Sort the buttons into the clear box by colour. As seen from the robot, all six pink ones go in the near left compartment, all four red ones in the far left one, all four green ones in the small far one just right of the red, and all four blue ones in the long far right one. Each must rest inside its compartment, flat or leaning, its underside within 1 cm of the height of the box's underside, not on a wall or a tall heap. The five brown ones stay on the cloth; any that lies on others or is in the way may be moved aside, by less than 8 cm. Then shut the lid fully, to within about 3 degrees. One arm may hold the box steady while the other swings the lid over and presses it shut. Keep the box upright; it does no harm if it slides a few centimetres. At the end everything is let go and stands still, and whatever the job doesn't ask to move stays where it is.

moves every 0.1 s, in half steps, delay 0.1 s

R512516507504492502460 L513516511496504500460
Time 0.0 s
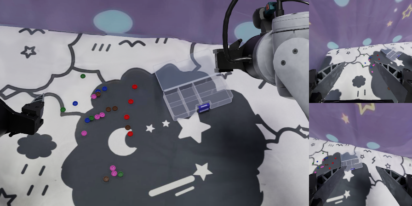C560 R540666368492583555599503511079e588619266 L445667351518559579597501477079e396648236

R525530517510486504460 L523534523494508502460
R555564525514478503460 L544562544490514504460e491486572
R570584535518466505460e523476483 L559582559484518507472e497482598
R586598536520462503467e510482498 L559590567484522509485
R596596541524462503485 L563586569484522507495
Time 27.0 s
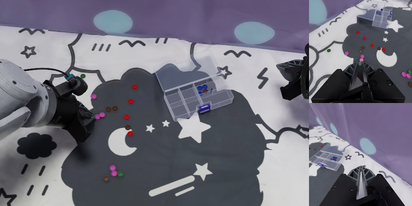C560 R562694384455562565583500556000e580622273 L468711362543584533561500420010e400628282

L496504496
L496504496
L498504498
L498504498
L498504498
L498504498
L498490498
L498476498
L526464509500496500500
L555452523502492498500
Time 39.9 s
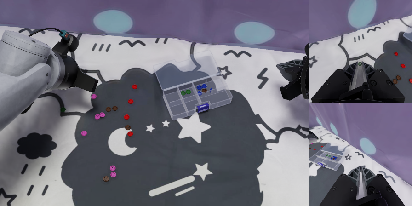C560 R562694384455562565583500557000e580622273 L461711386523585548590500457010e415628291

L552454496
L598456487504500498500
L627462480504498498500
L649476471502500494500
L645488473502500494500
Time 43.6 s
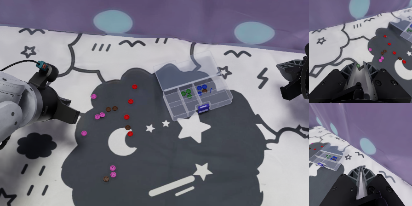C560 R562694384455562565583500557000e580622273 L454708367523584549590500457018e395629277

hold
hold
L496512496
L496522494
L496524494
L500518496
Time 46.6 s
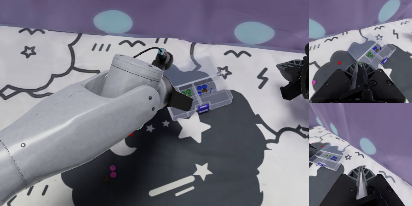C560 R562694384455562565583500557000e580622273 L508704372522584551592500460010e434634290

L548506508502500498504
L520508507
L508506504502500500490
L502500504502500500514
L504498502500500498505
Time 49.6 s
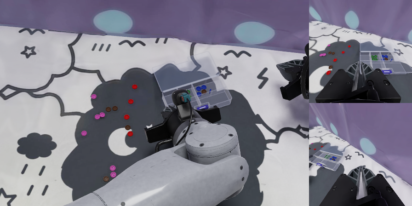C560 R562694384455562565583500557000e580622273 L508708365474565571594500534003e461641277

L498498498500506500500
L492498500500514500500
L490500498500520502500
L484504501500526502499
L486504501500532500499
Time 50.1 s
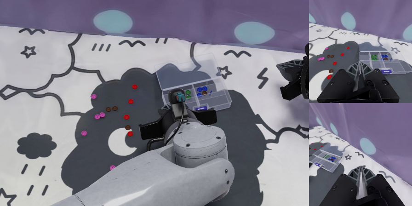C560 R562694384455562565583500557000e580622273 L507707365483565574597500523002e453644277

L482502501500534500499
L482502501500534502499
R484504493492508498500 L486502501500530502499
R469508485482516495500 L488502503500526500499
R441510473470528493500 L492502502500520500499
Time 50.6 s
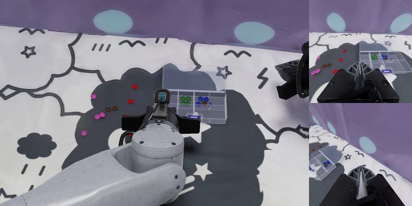C560 R561695383460565564585502552000e581622272 L504707366505566575600500493002e436646278

R426512465460538492500 L492504502502512502499
R406510460456536492500 L498504500
R402510465456538492500
R394512469458538492500 L500504498
R392514467458538494500 L500506498
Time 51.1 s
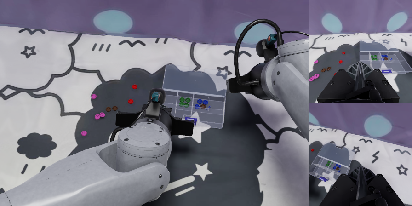C560 R545699375489589543599505514000e577625274 L503708366511565575599500486002e431646278

R402512471462534496500e405512557 L498504498
R413510472464532496500e409488560 L498504498
R445500491478520493500 L498504498
R464502498488510497500 L500504498
R484506499494504500500 L500504498
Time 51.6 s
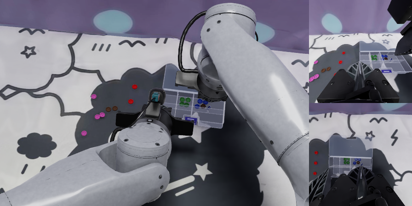C560 R528702368502599517599500487000e557628285 L503708367511565575599500486002e431646278

R492502502e498492506 L498504498
L498504498
R506498502 L500504498
R506498500
hold
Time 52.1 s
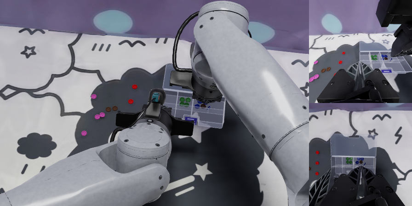C560 R526703368502599515599501486000e555626286 L503708367511565575599500486002e431646278

hold
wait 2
R498504504
R496508508
R494508508
R492504506500500500500
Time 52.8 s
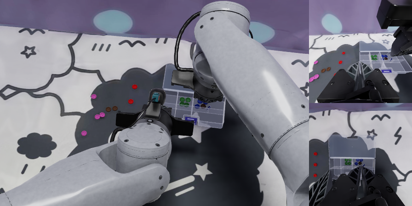C560 R527704369502599515599500485000e554626287 L503708367511565575599500486002e431646278

R494506504e498484510
R496510502e500482510
R508508504
R508510504
R502512502
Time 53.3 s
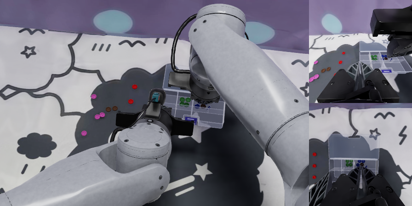C560 R526706369502599515599501485000e553624288 L503708367511565575599500486002e431646278

R498510500
R496510500
R498510500e498488508
R496510498e500486508
R504502504
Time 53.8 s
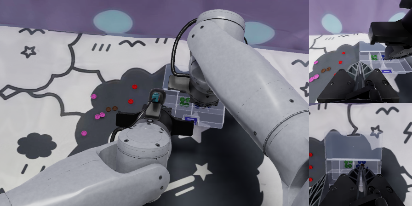C560 R525709369501599515599501485000e552623289 L503708367511565575599500486002e431646278

R504502502
R502504502
R502504500
R500500500
hold
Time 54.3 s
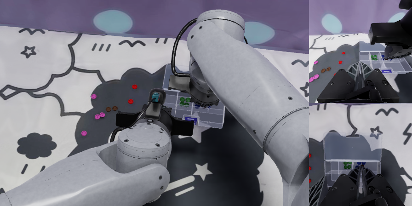C560 R526710370502599515599501485000e552622289 L503708367511565575599500486002e431646278

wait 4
R504502498
R508502498
R514502497
R516502499
R518502501e510486504
R518502503e510482506
R520500503
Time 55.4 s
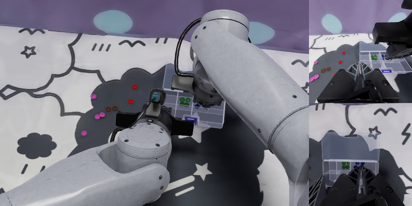C560 R527710370501599515599502486000e553621290 L503708367511565575599500486002e431646278

R524500503
R524500503
R520500501
R516500499
R510500500
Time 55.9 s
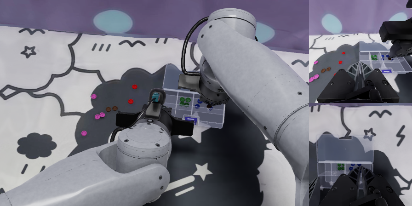C560 R530709370502599515599501485000e554620290 L503708367511565575599500486002e431646278

R504500500e504490504
Re504490504
R504498502
R500500500
R500500500
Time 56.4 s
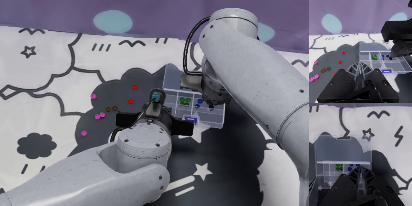C560 R531709370502599515599500485000e555619290 L503708367511565575599500486002e431646278

hold
hold
hold
hold
hold
hold
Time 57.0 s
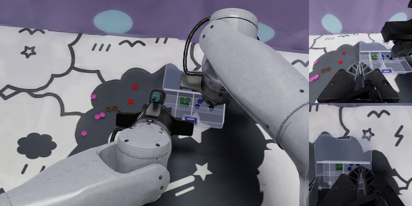C560 R531709370502599515599500485000e555619290 L503708367511565575599500486002e431646278

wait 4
R500494500
R502490500
R500484500500500500514
R496478498500500500514
R496484498502498500510
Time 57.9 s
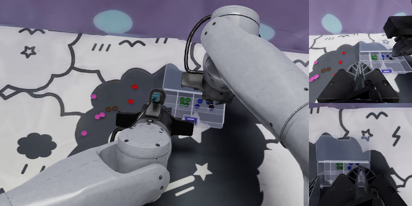C560 R531707370502599515599500485008e556618290 L503708367511565575599500486002e431646278

R498494500
hold
hold
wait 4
R498504498498500500505
R496508496496498500505
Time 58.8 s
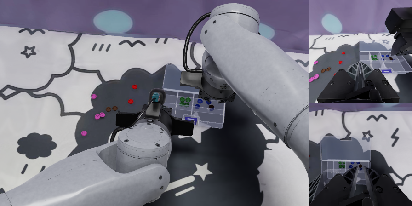C560 R531706370502599516599500486014e557618290 L503708367511565575599500486002e431646278

R492508494
R494510496
R496512498
R496512498e490492506
R496512498e490490508
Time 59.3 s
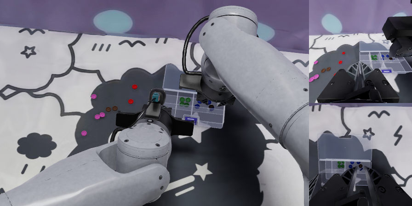C560 R530709369501599514599501486017e556618290 L503708367511565575599500486002e431646278

R502504504
R500502502
R498502502
R498504502
R498504500
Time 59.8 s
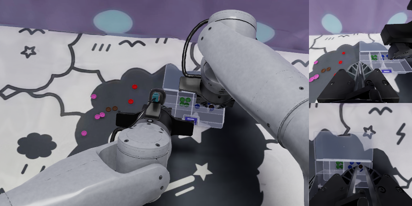C560 R530710369502599514599500486017e555617291 L503708367511565575599500486002e431646278

R500500500
hold
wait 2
R500500500500500500488
R500502500500500500488
R498502500500500500495
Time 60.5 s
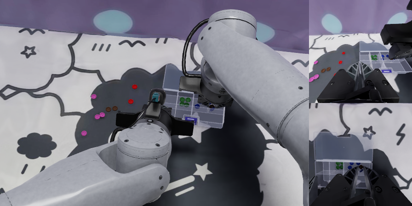C560 R531710369502599514599500486010e555617291 L503708367511565575599500486002e431646278

hold
hold
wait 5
R500494500
R500488498
R500480500 L498502498498500500514
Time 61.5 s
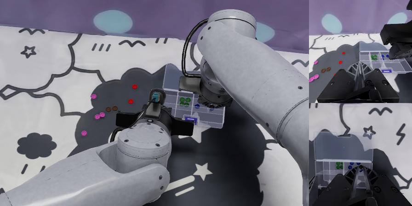C560 R530710369502599514599500486010e555617291 L503708367511565575599500486002e431646278

R502474504 L498500498498500500512
R502472504 L498480492500500500508
R502472504 L499460486
R502474504 L476462491498502498506
R500476504e510476506 L450474498494504500506
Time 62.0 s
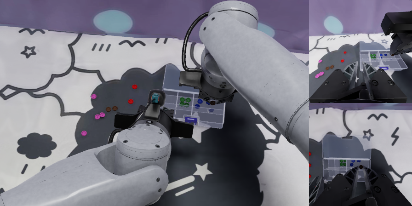C560 R530704369502599514599500486010e558615291 L502705364511566574599501485014e427645278

R482484505506494502491e510478504 L398486505490506502500
R469486512514488499491 L372488504488510501500
R432492511520480503504 L348486507486508505500
R407496514526474507500 L352482503486510505500
R396500511528470507490 L354476507488510505500e404452469
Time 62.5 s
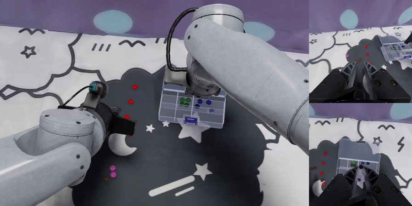C560 R520701372498597526600503497010e559612291 L475703362516575564597500476018e405639274

R394502507528468505491 L352478507488510505500e414450466
R390502507528470505491 L372482506490508502500
R390502509528470507491 L386484505492506504500
R390514507526468507491 L426484508494504504500
R394524507526470505491 L452486508
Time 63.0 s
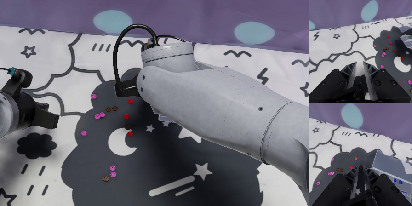C560 R494701376484586549597504525010e555615292 L444701362519583553594500467018e386627268

R408530506524474505491 L484488507
R420528504520478503491 L492492506
R448524502512486501491 L502492506
R464518500506492502491 L502492506
R486518503 L502492506
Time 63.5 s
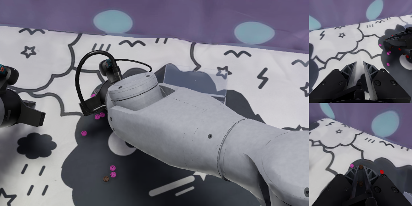C560 R475707378471575559590501544010e544620292 L440700362518583552594500467018e384625268

R494520500 L502492506
R498514500500500500514 L502494504
R498504498500500500505 L500496502e496488506
R498502496 Le496490506
R498500500
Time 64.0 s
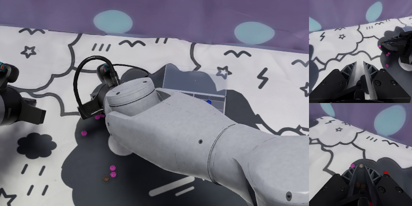C560 R474710378470575560590500544016e541622292 L440699363519583553594500467018e384624268

hold
hold
hold
R498486498
R500472498
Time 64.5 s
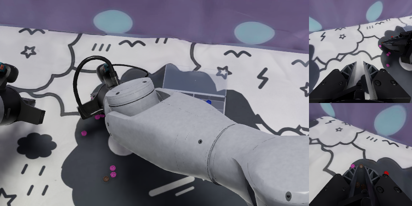C560 R474710378470575559590500545014e542622292 L440699363518583553594501467018e384624268

R526460503502498502486
R554456505504498502486
R600458503506498502500
R630458500508496504500
R652470501508498504500
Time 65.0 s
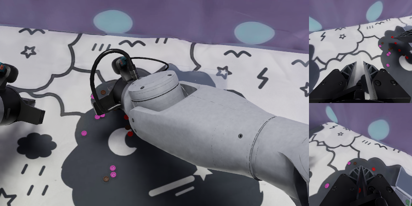C560 R485701376466573560588501548000e556616291 L440699363518583553594500467018e384623268

R652476501508498504500
R648488497506498502500
R648496497506498502500
R646498497506498502500e566492447 L526504505498502500500
R648500497506498502500e558496449 L553510510496502500500
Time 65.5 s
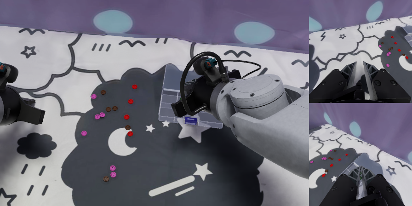C560 R518697375460567562584501553000e579610281 L440699363518583553594501467018e386624269

R650498497506500504500 L603514517494502500500
R650496495506500502500 L633516524492502502500
R632492496506500502500 L655516525492506500500e607530571
R614490497506500502500 L651518525492506500500e615516569
R576494496 L627520524494504502500
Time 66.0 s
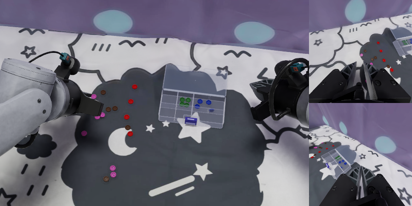C560 R550695374455562564582502557000e589608271 L468704368517586547594500465018e403631281

R552498498 L609522521494504500500
R522498499 L571520513
R512498501 L546516506
R504498500 L520510503
L508504500e508492508
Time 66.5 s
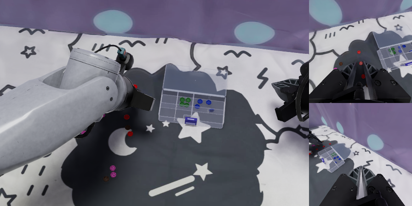C560 R559695373455562565583501556000e590608269 L488708371518588544593500463018e422633290

hold
hold
hold
hold
L498510500
L496518498498500502500
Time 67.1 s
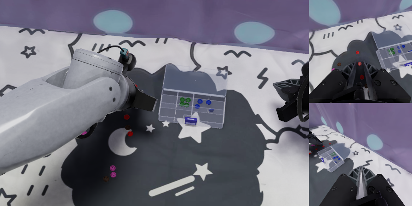C560 R559694373455562565583501556000e590608269 L488708372518588544593500463018e423632290

L498520496
L502516496
L502510498500500500489
L502506498500500500489
L502504498500500500494
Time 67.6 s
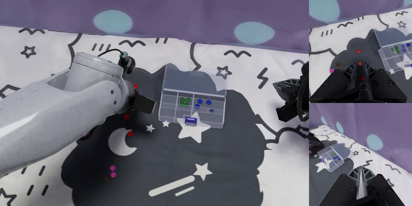C560 R559694373455562565583501556000e590608269 L487711372517588544593500464011e424632290

L500504496e498492504
L500504496e498492504
L498504496
L498504498
L498504498
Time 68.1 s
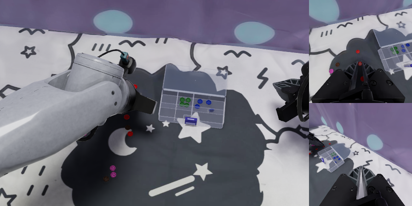C560 R559694373455562565583501556000e590608269 L488711372517588544593500463010e424631291

L498504498
L498504498
L498490498
L498478498
L526460505
L555446509
L585456512
L595476514
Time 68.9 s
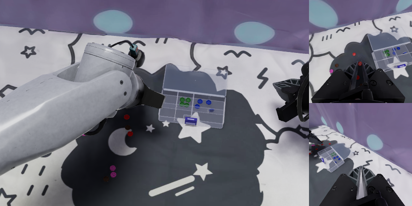C560 R559694373455562565583501556000e590608269 L494705372516589543593501464010e427630292

L572496509
L548504508
L518508507e522484509
L508506504e508486508
L498500506502500502505
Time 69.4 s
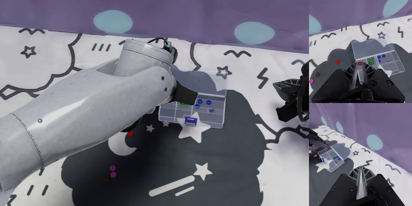C560 R559694373455562565583501556000e590608269 L506706373517589543593500463010e440628294

L500498504502500500505
L502498504
L502498504
hold
hold
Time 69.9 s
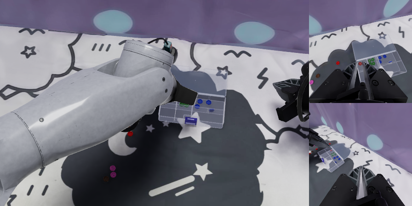C560 R559694373455562565583501556000e590608269 L506706373517588544593501463013e440627295

hold
hold
L477488511500500500506
L455480520500500500506
L429486531
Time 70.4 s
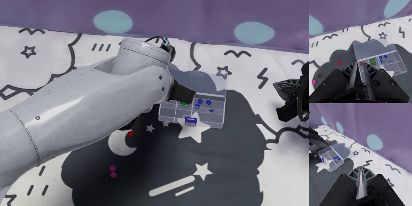C560 R559694373455562565583501556000e590608269 L504705374517588544593501463017e438627295

L422494536
L435516529
L457536518
L482528505
L494512500
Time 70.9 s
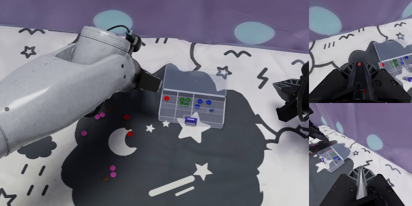C560 R559694373455562565583501556000e590608269 L490707381517588544593500463018e431625296

L504500500
hold
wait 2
L500508500
L502518498
L502520496
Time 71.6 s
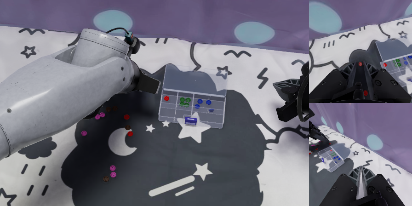C560 R559694373455562565583501556000e590608269 L489709381517588544593501463018e432625296

L500518496
L500510498500500498488
L500506498500500498488
L498504498498500500494
L498504498
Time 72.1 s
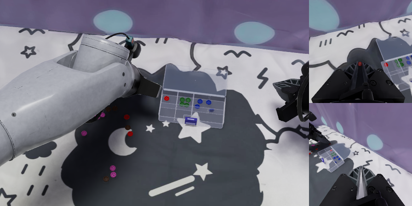C560 R559694373455562565583501556000e590608269 L490711381518588544593500463010e433626296

L498504498
L498504498
L498504498
L498504498
L498504496
L498504496
L498490496
L498478498
L526458493
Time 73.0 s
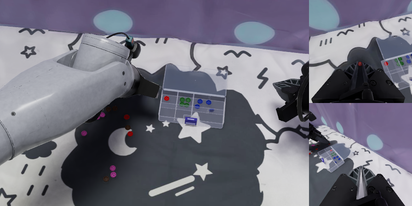C560 R559694373455562565583501556000e590608269 L490711380517589543593500463010e434626296

L555444487
L589458478
L603476473
L581496476
L551506486
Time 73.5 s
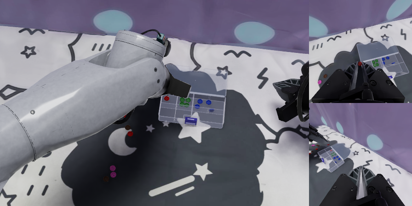C560 R559694373455562565583501556000e590608269 L505703375517589543593500463010e439626296

L518510495
L508510498
L502506502502500500505
L502500502502500500505
L504496500
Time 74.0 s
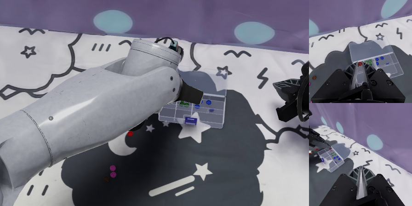C560 R559694373455562565583501556000e590608269 L509706373517588544593500463011e443627295

L504496502
hold
L500496502
L502496502
hold
